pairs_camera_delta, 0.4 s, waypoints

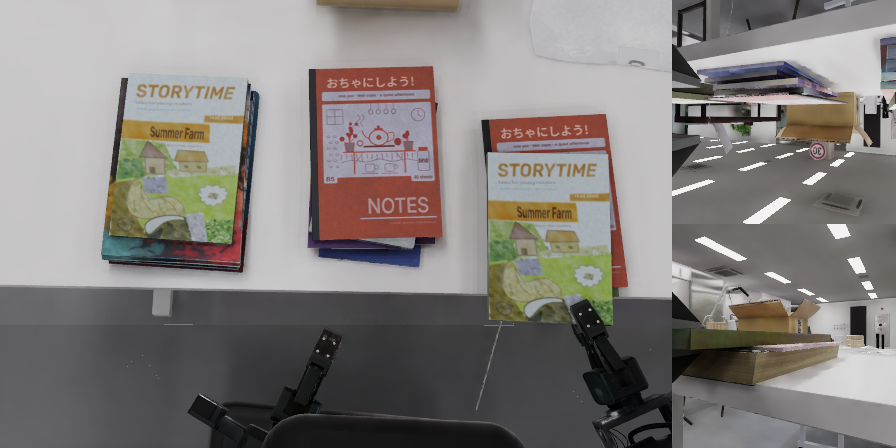R 336 123 1120, -40 -90 19, 0 21 98, 12. L -9 156 1081, 42 -88 20, 0 -22 -97, 36. Camera 1152, 0 -22 -98

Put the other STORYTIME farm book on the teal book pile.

R: position x=-149 y=+7 z=-44 rotation rx=-0.5 ry=-0.1 rz=-0.9 grip=-12 | L: position x=+0 y=+0 z=+0 rotation rx=+0.1 ry=-0.1 rz=+0.0 grip=+1
